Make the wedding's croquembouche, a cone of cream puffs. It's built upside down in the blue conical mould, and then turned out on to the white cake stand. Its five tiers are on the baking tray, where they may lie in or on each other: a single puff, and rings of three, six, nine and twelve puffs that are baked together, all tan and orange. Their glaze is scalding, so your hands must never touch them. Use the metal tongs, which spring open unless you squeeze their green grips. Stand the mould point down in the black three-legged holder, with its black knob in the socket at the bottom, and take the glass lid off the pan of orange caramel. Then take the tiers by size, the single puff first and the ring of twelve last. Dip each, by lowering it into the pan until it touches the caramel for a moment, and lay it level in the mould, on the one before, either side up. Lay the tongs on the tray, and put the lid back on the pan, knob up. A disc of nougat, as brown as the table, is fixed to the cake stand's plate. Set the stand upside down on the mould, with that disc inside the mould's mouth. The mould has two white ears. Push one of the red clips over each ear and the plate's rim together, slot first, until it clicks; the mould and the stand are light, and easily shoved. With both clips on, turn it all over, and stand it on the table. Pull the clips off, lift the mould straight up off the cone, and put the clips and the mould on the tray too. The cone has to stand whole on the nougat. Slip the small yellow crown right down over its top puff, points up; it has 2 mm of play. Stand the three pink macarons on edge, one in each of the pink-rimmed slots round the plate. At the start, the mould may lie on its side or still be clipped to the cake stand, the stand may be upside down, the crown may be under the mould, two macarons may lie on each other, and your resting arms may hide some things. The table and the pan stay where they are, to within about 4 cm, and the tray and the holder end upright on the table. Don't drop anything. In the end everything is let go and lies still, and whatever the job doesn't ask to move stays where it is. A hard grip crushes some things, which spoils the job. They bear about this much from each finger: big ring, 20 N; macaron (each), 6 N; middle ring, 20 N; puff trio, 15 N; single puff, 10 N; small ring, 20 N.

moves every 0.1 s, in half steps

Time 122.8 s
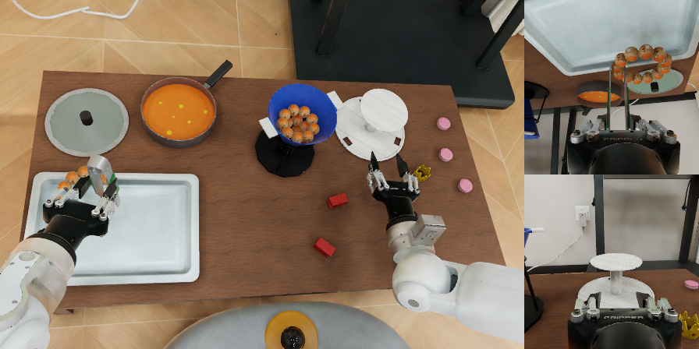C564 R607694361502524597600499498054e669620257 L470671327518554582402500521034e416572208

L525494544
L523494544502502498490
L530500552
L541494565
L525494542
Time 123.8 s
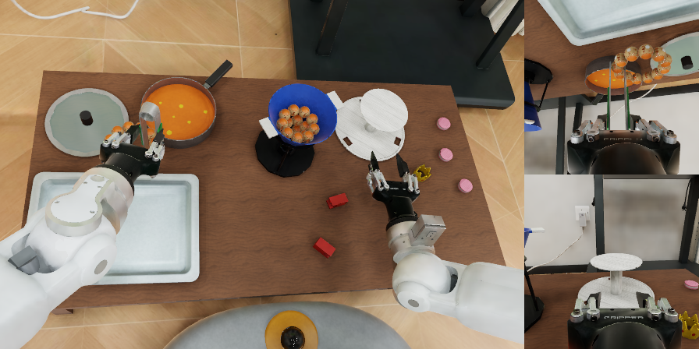C564 R607694361502524597600499498054e669620257 L486670350520553582403500524034e422593221

L530502552
L542498563
L523492544
L521496542502500500490
L530500554
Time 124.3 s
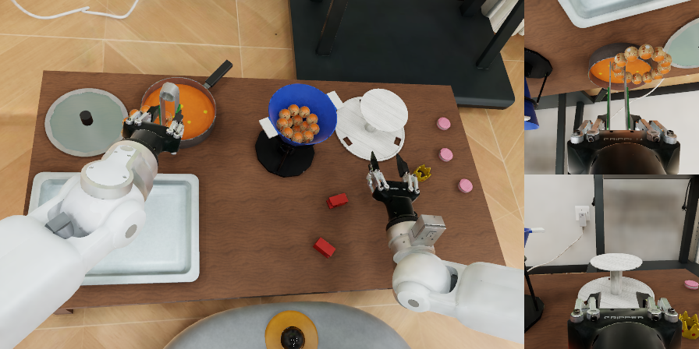C564 R607694361502524597600499498054e669620257 L494670362520554582403500524034e427602230

L541496565500502500490
L523496542
L521500542
L532506550
L540504555
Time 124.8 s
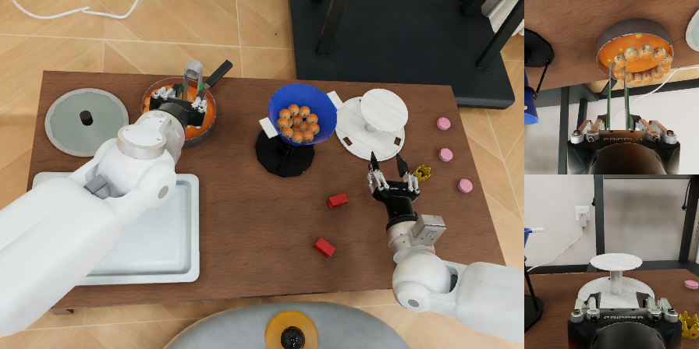C564 R607694361502524597600499498054e669620257 L503670375521554582403500525034e434609240

L518502533
L505520516
L503534510
L510538507498502500490
L506530504
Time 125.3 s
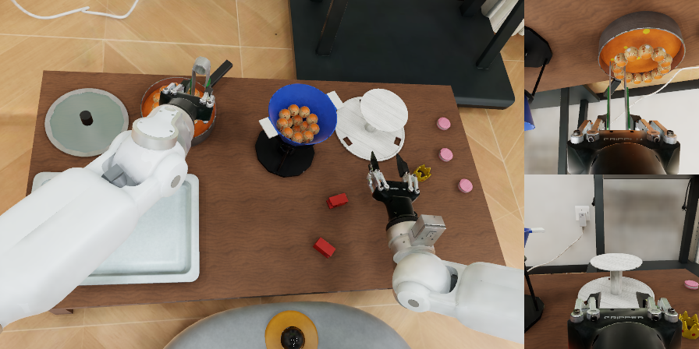C564 R607694361502524597600499498054e669620257 L505675379521554581403500525034e438612245

L500526502
L502522500
L502522498
L502522498
L502520498
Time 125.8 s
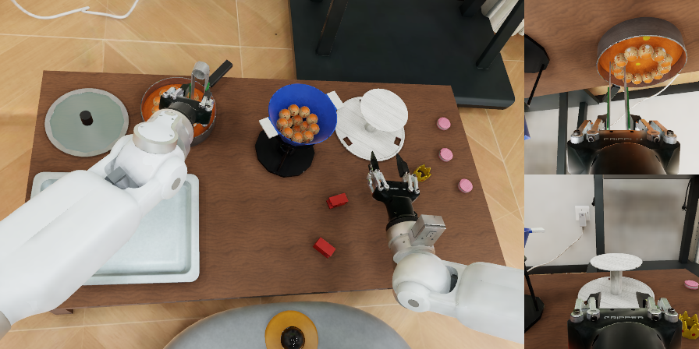C564 R607694361502524597600499498054e669620257 L505679380521554581403500525034e440614245

L502520496
L502516496
L502510498
L502506498
L502504498
L502504498
L502504498
L502504498
L502504498
L502504498
L500504498
L500502498
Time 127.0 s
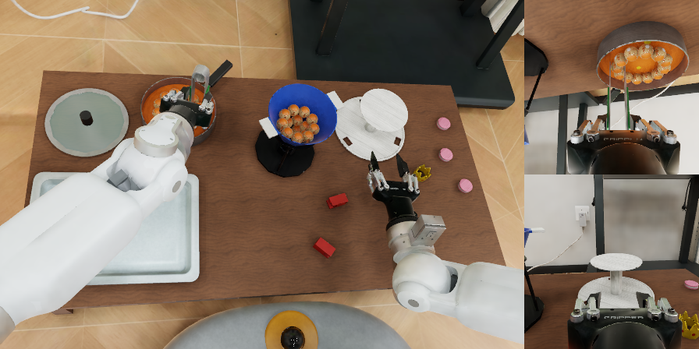C564 R607694361502524597600499498054e669620257 L505681380521554582403500525034e440614245

L500502498
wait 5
L500460498
L502418498
L510380507
L515364513508500499490
L524368508506500498490
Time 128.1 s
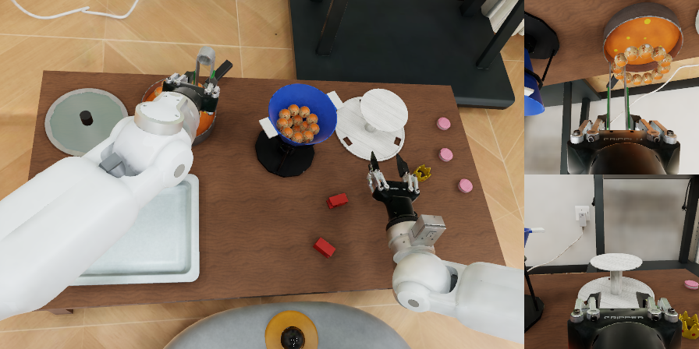C564 R607694361502524597600499498054e669620257 L507663377521556580403500525034e437609245

L526370506506500498490
L540380503506502498490
L546394499506500498490
L559420494506500498490
L567436493506500498490
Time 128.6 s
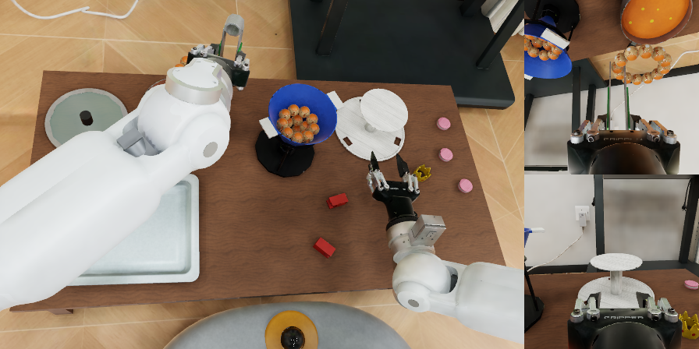C564 R607694361502524597600499498054e669620257 L518643375521555581403500525034e438608250

L553456494
L555464494e514490533
L559472492e517488539
L569476489
L571482487
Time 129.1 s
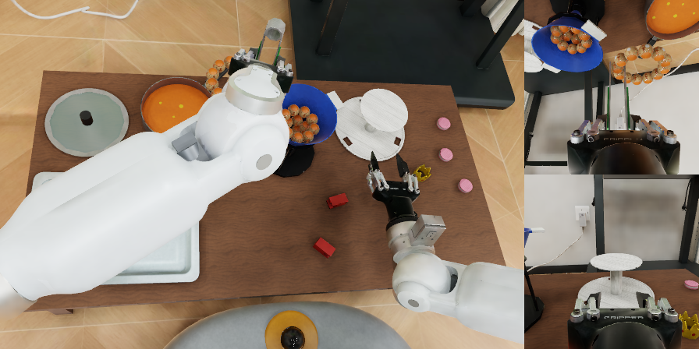C564 R607694361502524597600499498054e669620257 L533639371521555581403500525034e444609258

L571484487
L573486485e537504539
L545490493e518490527
L542488495
L553488494
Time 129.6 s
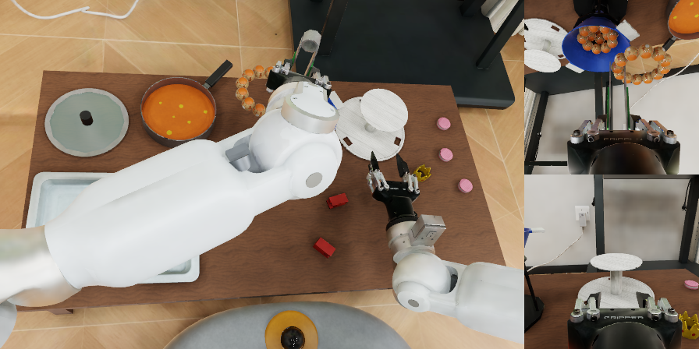C564 R607694361502524597600499498054e669620257 L547639368521555581403500525034e452611265

L569492489
L542492495
L528500496e517494517
L526504498e515494517
L528502498
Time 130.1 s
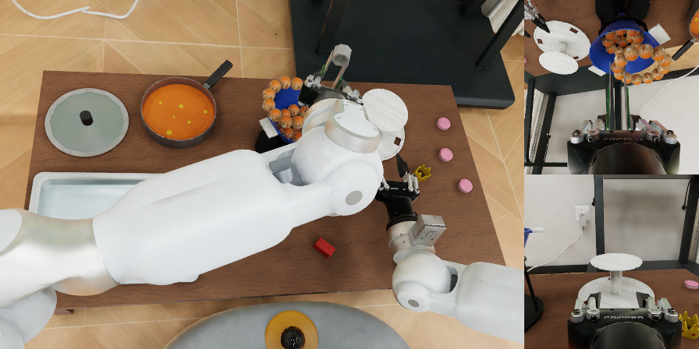C564 R607694361502524597600499498054e669620257 L559641364522555581403500526034e459613269

L522498502
L516496503
L514498503
L510498503
L510498503
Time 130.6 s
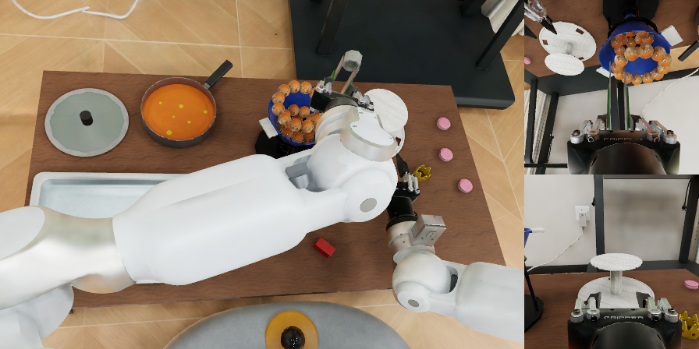C564 R607694361502524597600499498054e669620257 L563642364522554581403500526034e463614271

L512496501
L510496501
L504494504
L500494506
L498492506
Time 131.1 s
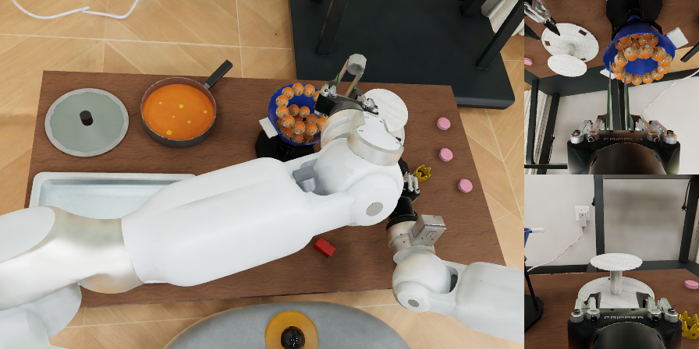C564 R607694361502524597600499498054e669620257 L565643363521554581403500525034e465615271

L498490506
L498490506
L498490506
L498492506
L500492504
L500494504
L500496502
hold
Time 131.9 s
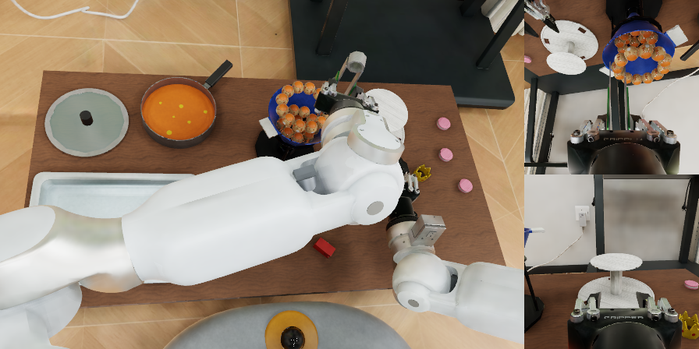C564 R607694361502524597600499498054e669620257 L564642364521554582403500525034e465615271

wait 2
L500508500
L500514502
L500522500
L500524496
L500524496
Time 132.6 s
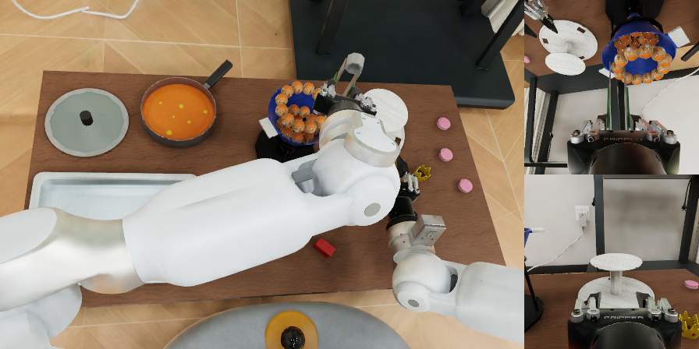C564 R607694361502524597600499498054e669620257 L565644365521553582403500525034e465615271

L500522496
L500520496
L500514496498500500505
L500510496
L500508496
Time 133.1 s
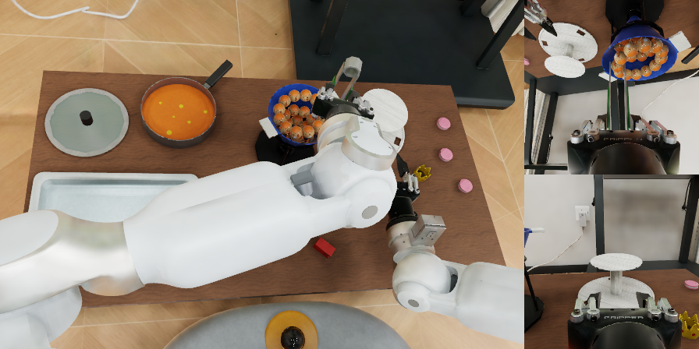C564 R607694361502524597600499498054e669620257 L565646365521553582403500525034e465616270

L500508496
L500506496
L500506498500500500514
L500504498
L500504498500500502496
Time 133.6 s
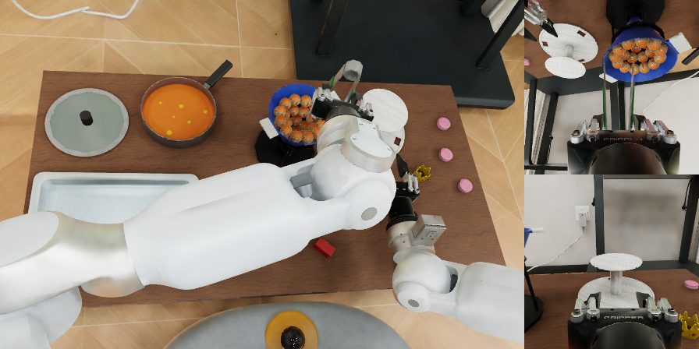C564 R607694361502524597600499498054e669620257 L565647364521553582403500525045e465616270

L500502500500500502488
L500500500500500500489
L500498500500500500495
hold
hold
hold
L500498500500500500507
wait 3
L488474501496496494500
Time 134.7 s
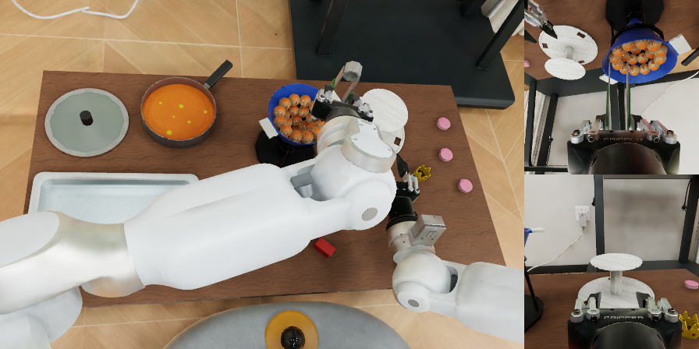C564 R607694361502524597600499498054e669620257 L564647364521554581403501524037e464616270

L476450502495492488500
L455452507493486479490
L446474502490480473490
L436488499488478473489
L440490498486478471492
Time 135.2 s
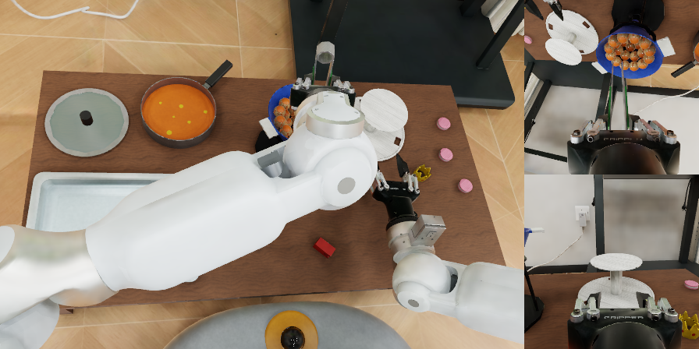C564 R607694361502524597600499498054e669620257 L552639364521558579403523509031e458617265

L436488501488478471493
L438490501488478471494
L438492499486478471494
L438490499488478471504
L438492499488478473500
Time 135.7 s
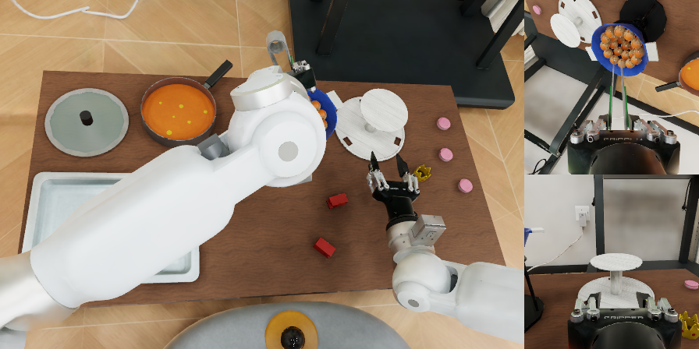C564 R607694361502524597600499498054e669620257 L537637364521562576413547486030e452618257

L440496496486478473500
L442498494488476471500
L442502494488476471500
L449510488486478473500
L449510488488476473500
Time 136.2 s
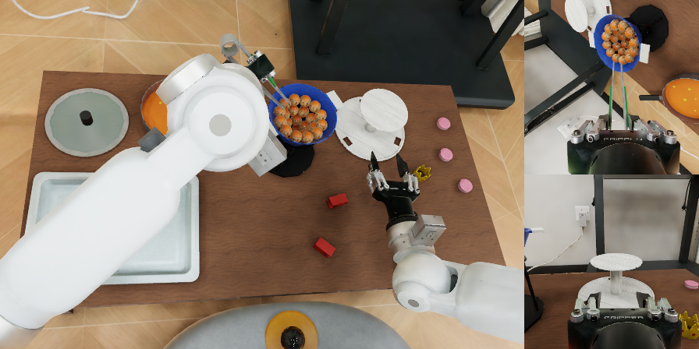C564 R607694361502524597600499498054e669620257 L524637362522565572433564463030e447620248

L453520483488476473500
L457526479486476473500
L464534473486476475500
L466540469486476475500
L471548464486476475500e488508451
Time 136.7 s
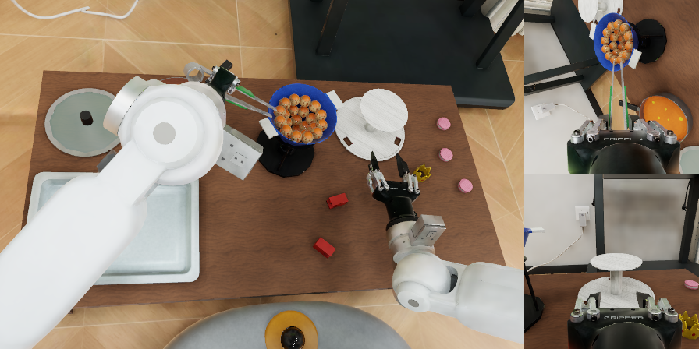C564 R607694361502524597600499498054e669620257 L514644355523568569460571443030e445623237

L471548464486474477500e488508451
L473548464486474477500
L473546464486474475500
L469548464486474477500
L469548464486474477500
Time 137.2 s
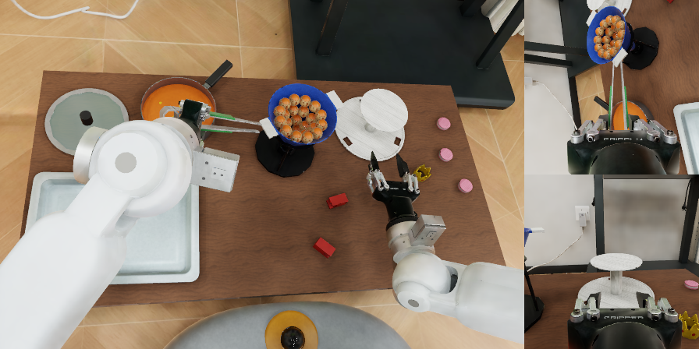C564 R607694361502524597600499498054e669620257 L508656347523572565491568428030e444626225

L471548464486474477500
L471546464486472477500
L473546464486472477500e534534446
L473548464486472477500e544538445
L471550464484472477500
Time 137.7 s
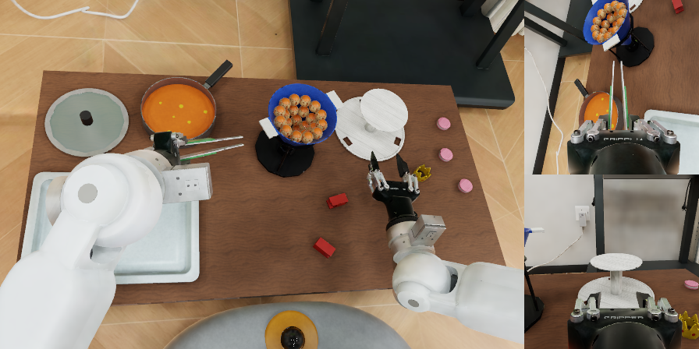C564 R607694361502524597600499498054e669620257 L501667338523575561523557421030e450633212

L469550464483472479500
L468548466485470479500e552532450
L471548464485470479500e564536448
L471550462484470477500
L469548464485470479500
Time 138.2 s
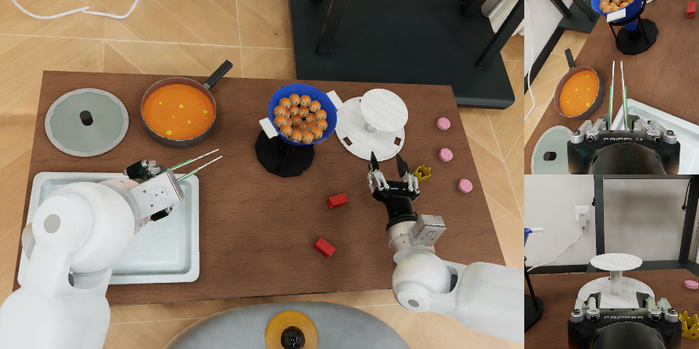C564 R607694361502524597600499498054e669620257 L494678329523578557553539425030e462640201

L469550462485470479500e565526461
L471550462483470479500e575528465
L471550462483468479500
L469548464485468481500
L480532476491482489500e547514487
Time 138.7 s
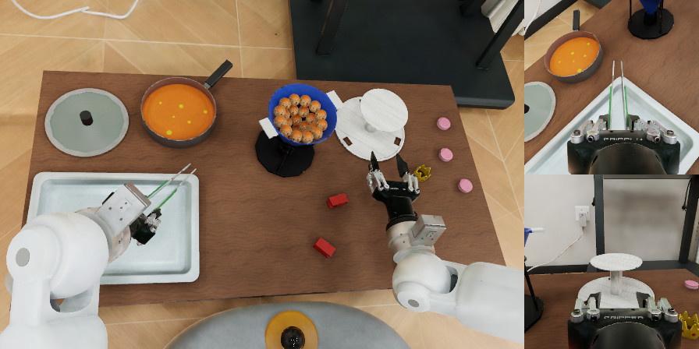C564 R607694361502524597600499498054e669620257 L487689321523581553576519437030e476644194

L482528479491484491500e547514493
L485526481491482487500
L482530479491482487500
L489522483495488492500
L491518485494490494500
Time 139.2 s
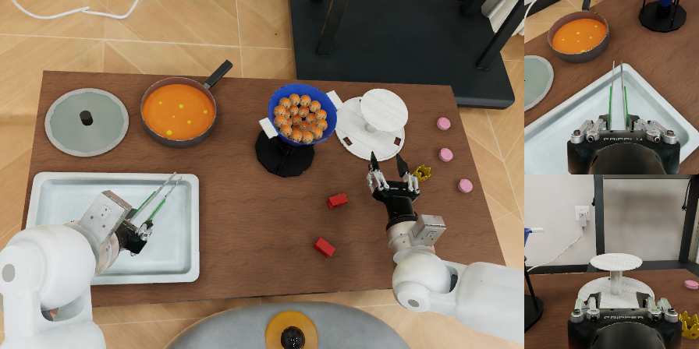C564 R607694361502524597600499498054e669620257 L484694317524582551584509447030e484646192

L491516485494490494500
L489518485494490494500
L491516487494492496500
L493516487494492496500
L495512492496492494500
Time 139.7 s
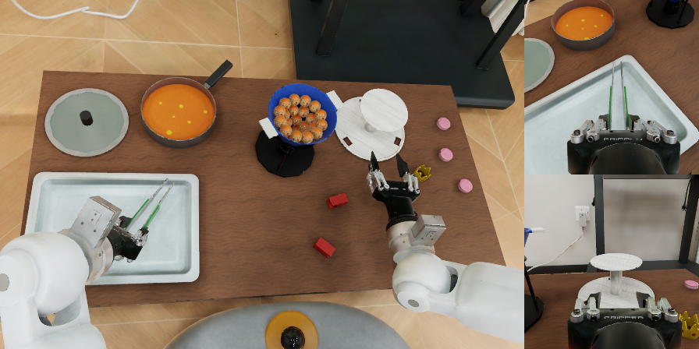C564 R607694361502524597600499498054e669620257 L482697314524583550588503453030e489647193

L492512493496492494500
L494510494496494496500
L498504498
hold
hold
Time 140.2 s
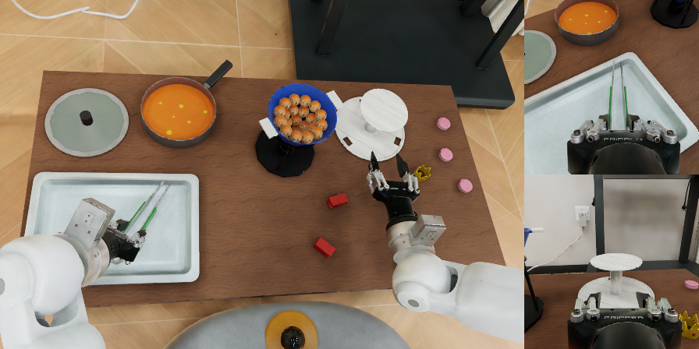C564 R607694361502524597600499498054e669620257 L481699313524584549589500455030e492648193

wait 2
L498516498
L496528496502500500500
L497530492
L499526490
L498518494500498498500e489494485
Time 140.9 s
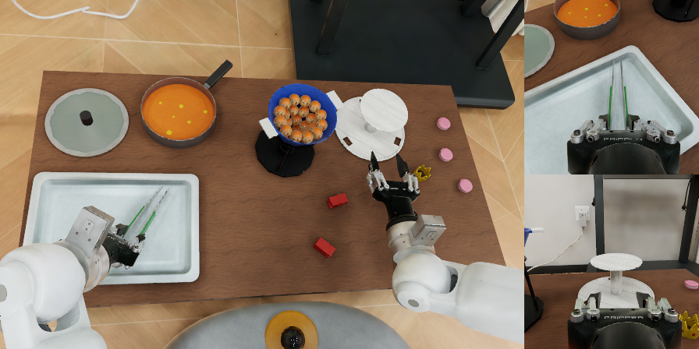C564 R607694361502524597600499498054e669620257 L481703313525583550590500456030e494648192

L500514496e485494485
L497520492
L502520494
L502518496
L502514496
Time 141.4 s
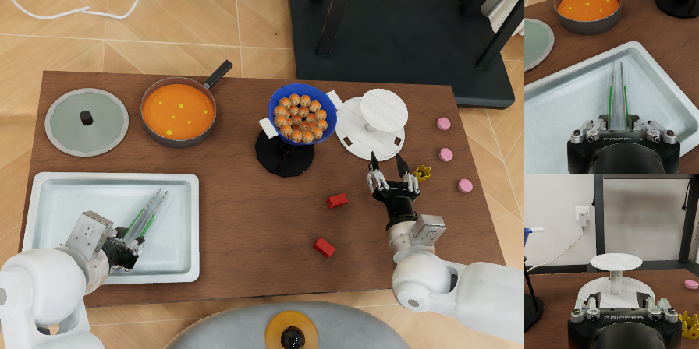C564 R607694361502524597600499498054e669620257 L480707312524583550590500456030e493648191

L502510496
L502504498
L502502498500502500540
L502502498500502500540
L502502498500500500529
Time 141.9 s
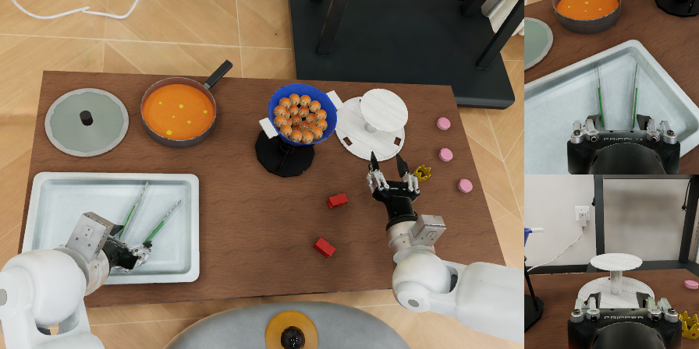C564 R607694361502524597600499498054e669620257 L480708312525583550590500456064e493648191

L502502498500500500510
hold
hold
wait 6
R500506530500496500500
R500514558500492500500
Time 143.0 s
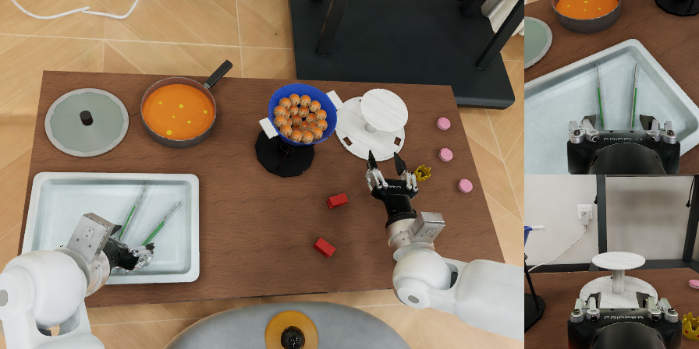C564 R606696364499525597600500501054e669620258 L480708312525583550590500456070e493648191

R506506553
R506508553502496500500e486514499
R500514560500492500500e482518501
R510512549
R509508543502498500500
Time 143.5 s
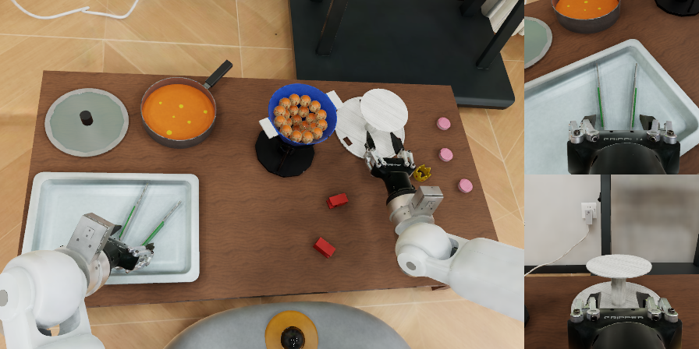C564 R606698377494524597600500506054e665622260 L480708312525583550590500456070e493648191

R501510542500494500500
R505508542
R506504534e484514501
R498504526e484516497
R501506520
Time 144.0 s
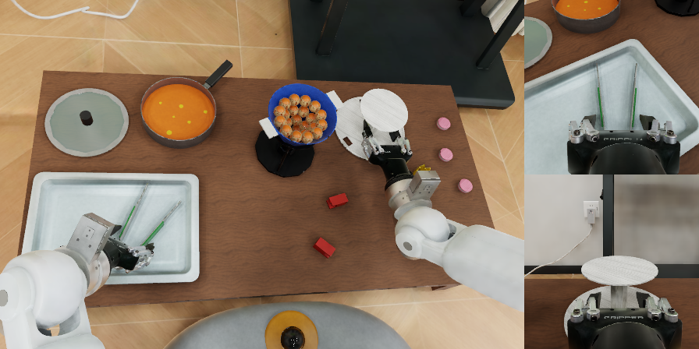C564 R606700385492525597600499508054e661624262 L480708312525583550590500456070e493648191

R501506518
R499504516500498500500
R501502516
R501502516
R499502516e486512497
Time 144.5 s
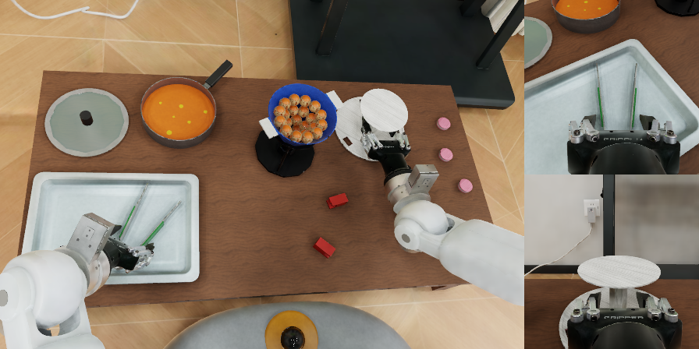C564 R606701389491525597600499510054e659625263 L480708312525583550590500456070e493648191

R497500510500500500460e490512495
R502502502500502502460
R500502500500500500468
R500502500500500500486
R500502500500500500487
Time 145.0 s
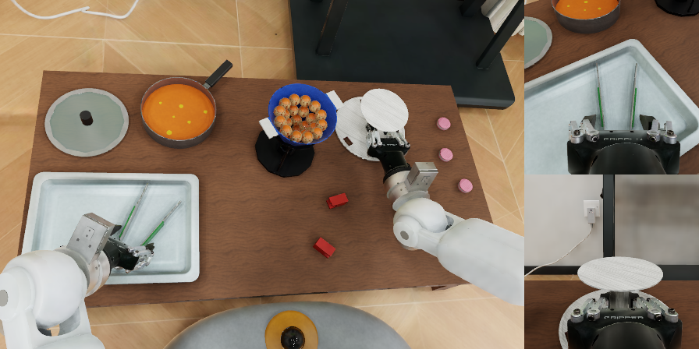C564 R606701390491524597600500509026e658626262 L480708312525583550590500456070e493647191

R500502500500500500487
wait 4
L495470492
L491440483
L480430493
L476438502504500500500
L466466532508500499500
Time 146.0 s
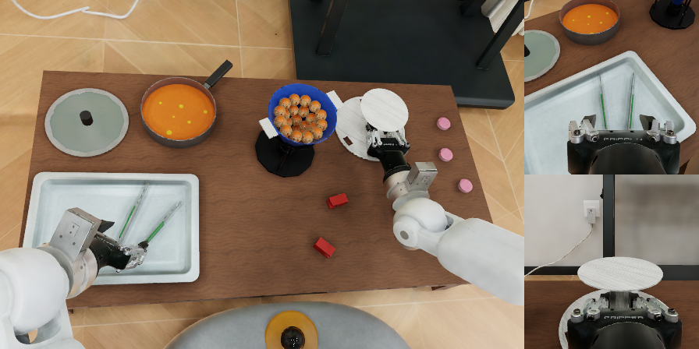C564 R606701390491524597600500509026e658627262 L478696311526582551589500455070e488647190

L458488555508498499500
L460500557506498498500
L460502557506498496494e469502546
L457504561508498497493e466500548
L458506559506498498495
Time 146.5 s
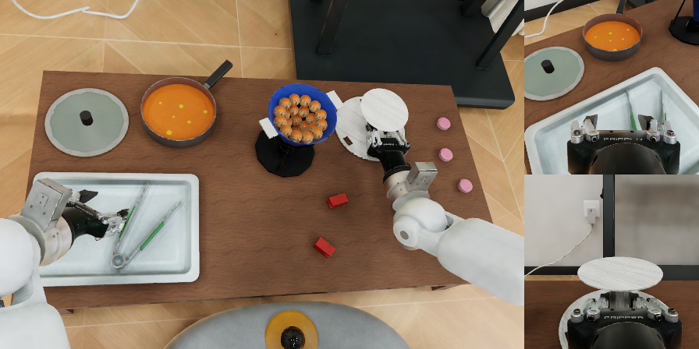C564 R606701390491524597600500509026e658627262 L468695325527577557590501456064e482647201

L462506559506498496485
L459504565508500497487
L457504561506498496491
L457504561506498496500
L457504563508498497500
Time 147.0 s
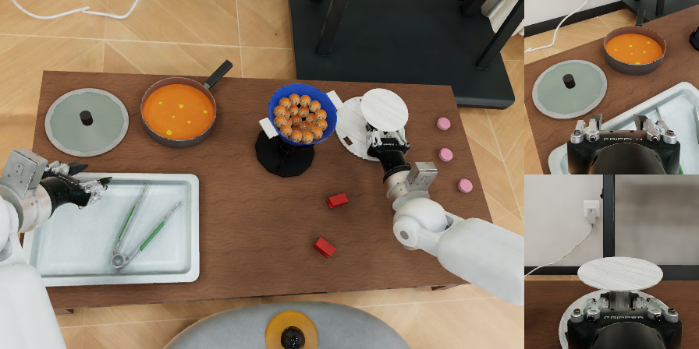C564 R606701390491524597600500509026e658627262 L460697341530573562590501456051e478647215

L460504559506498496500
L460504559506498496500
L459502563508498497500
L462502557506498494500
L473502534e478486532
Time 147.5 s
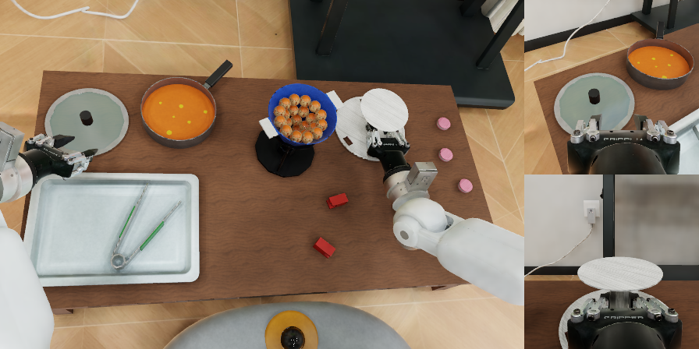C564 R606701390491524597600500509026e658627262 L451697355531567567590501457051e474644228

L476500528502498498500
L482504529502500500500
L482500531504500498500
L484500525
L485502517
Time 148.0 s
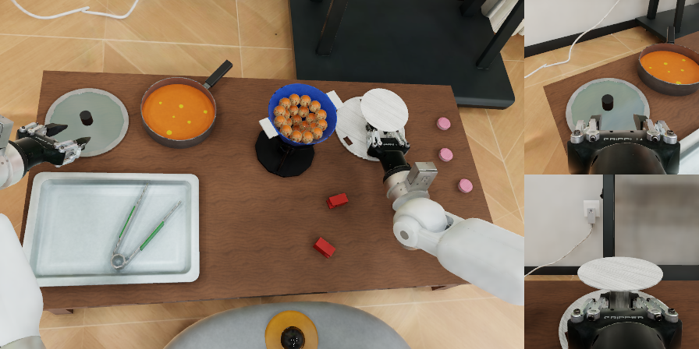C564 R606701390491524597600500509026e658627262 L447698361532566568590501457051e470641234

L489498515502500498500
L489498515
L487500515
L487498515
L491498513502498500500
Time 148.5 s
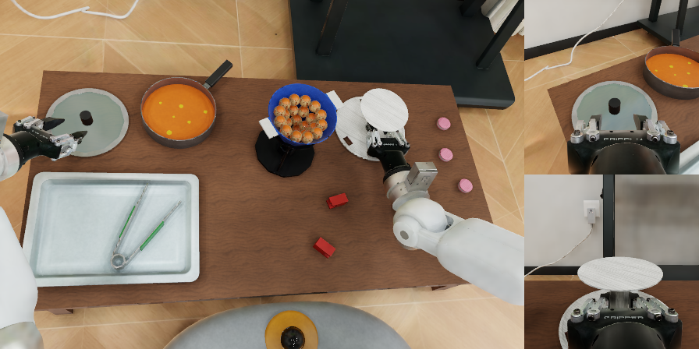C564 R606701390491524597600500509026e658627262 L445698364532565569590500457051e469640237

L493498508
hold
L498498502
L498498502
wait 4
L507512515
L512520527
L518524527
